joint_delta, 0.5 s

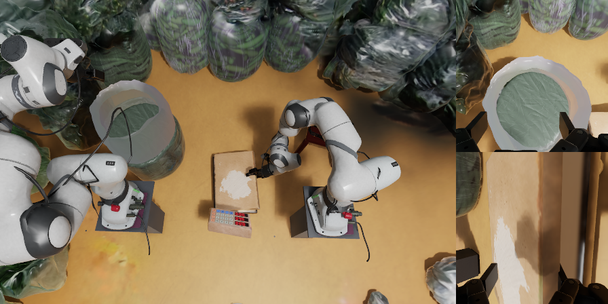R joints 23 83 8 -108 125 138 -111, 244 -156 170, -4 69 -72, 5 -72 -69, 72. L joints 5 -63 7 -161 1 127 7, 354 532 907, 50 -1 -87, 1 -100 2, 88. Camera -299 -1 1665, 43 0 -90, 3 -100 2

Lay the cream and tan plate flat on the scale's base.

R511528491525486490507499
